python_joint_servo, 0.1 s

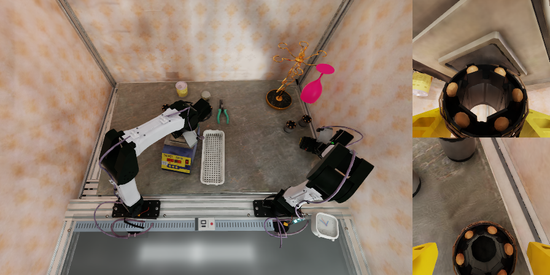R joints -45 90 40 -2 -18 -21, 293 -525 49, 63 -19 -76, -30 -95 -1, 78. L joints -40 105 90 -69 -34 95, 328 126 155, 44 35 -82, -68 73 -5, 50. Camera -115 3 852, 49 0 -87, 0 -100 0
right.servo_j([-0.793, 1.575, 0.695, -0.040, -0.315, -0.373])
right.gripper.move(0.078)
left.servo_j([-0.692, 1.836, 1.564, -1.204, -0.595, 1.656])
left.gripper.move(0.050)

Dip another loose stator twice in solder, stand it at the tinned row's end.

right.servo_j([-0.795, 1.577, 0.697, -0.045, -0.321, -0.372])
right.gripper.move(0.038)
left.servo_j([-0.689, 1.866, 1.561, -1.196, -0.587, 1.637])
left.gripper.move(0.008)
